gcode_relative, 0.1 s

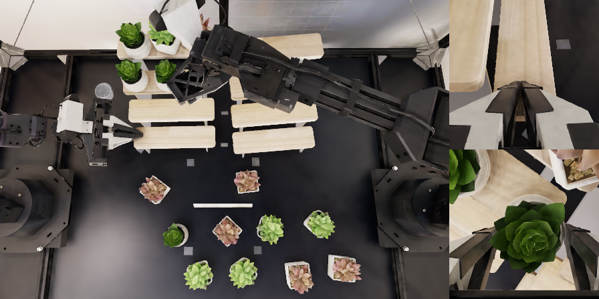R 260 36 184, 25 17 -95, 59 -81 1, 51. L 171 205 65, 3 -92 -38, -100 -3 -1, 0. Camera -4 -4 713, 21 0 -98, 0 -100 0

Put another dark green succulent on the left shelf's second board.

T1 G91 G1 X-0.2 Y-0.9 Z-0.4 A-0.3 B-0.1 C0.1 S29.4
T2 G91 G1 X0.6 Y0.0 Z0.4
